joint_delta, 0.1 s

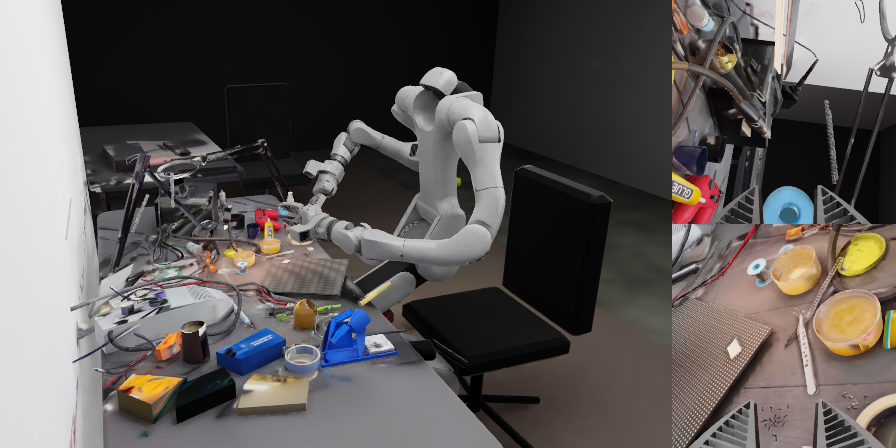R joints -125 -17 52 -143 39 -79 43, 320 -314 100, 60 45 -66, 16 -88 -44, 37. L joints 82 31 34 -106 -125 31 5, 438 -176 189, 37 -93 -2, 12 3 99, 32. Camera 915 1625 826, -32 -88 -34, -94 34 0

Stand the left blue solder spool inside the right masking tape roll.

R513458541699904498177509 L522475509507498488478488
